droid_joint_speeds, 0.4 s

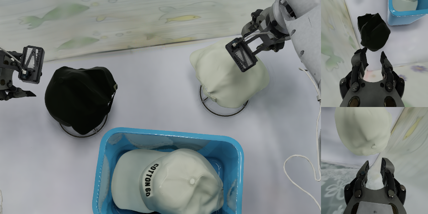R joints 31 -85 -88 -42 -49 -48 -49, 600 -237 253, 11 21 -97, 88 44 19, 35. L joints -28 -71 84 -37 61 -52 78, 548 274 293, -4 -53 -85, -96 25 -12, 36. Camera 193 41 1269, 26 -4 -96, -14 -99 0

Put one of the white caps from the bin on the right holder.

[0.62, -0.06, 0.00, -0.91, -0.58, 1.05, -0.24, 0.70, 0.00, 0.00, 0.00, 0.00, 0.00, 0.00, 0.00, 0.70]
